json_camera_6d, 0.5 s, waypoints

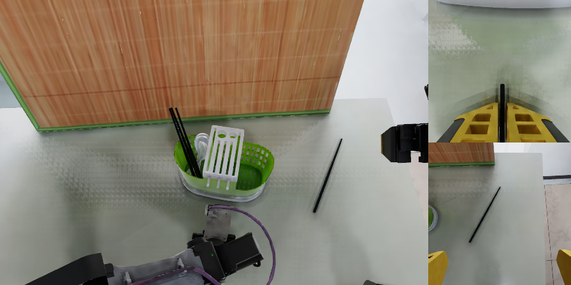R 369 -3 593, 0 -5 100, 100 -4 0, 93. L 0 234 815, 2 -7 100, 99 12 -1, 4. Camera 849, -1 -44 -90
{"right": {"position": [0.369, -0.003, 0.593], "rotation": [-0.045, -0.998, -0.054, 0.999, -0.045, 0.001], "gripper": 0.093}, "left": {"position": [0.000, 0.234, 0.815], "rotation": [0.119, -0.990, -0.073, 0.993, 0.120, -0.007], "gripper": 0.004}}

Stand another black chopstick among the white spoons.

{"right": {"position": [0.369, -0.002, 0.593], "rotation": [-0.045, -0.998, -0.054, 0.999, -0.045, 0.001], "gripper": 0.093}, "left": {"position": [0.056, 0.242, 0.745], "rotation": [0.403, -0.895, -0.193, 0.879, 0.437, -0.190], "gripper": 0.000}}
